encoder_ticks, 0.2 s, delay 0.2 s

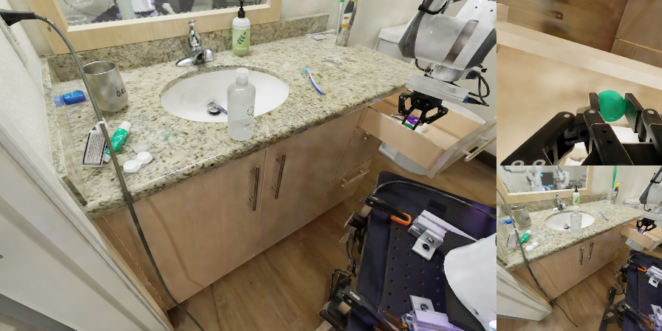R joints -46 33 -25 -128 34 154 2, 139 -507 -79, 1 2 -100, 97 -23 1, 31. Camera 303 325 366, 32 -63 -71, -88 -48 3
1521,2424,1764,589,2440,3804,2067,31

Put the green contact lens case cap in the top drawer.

1486,2519,1812,661,2477,3839,2053,0
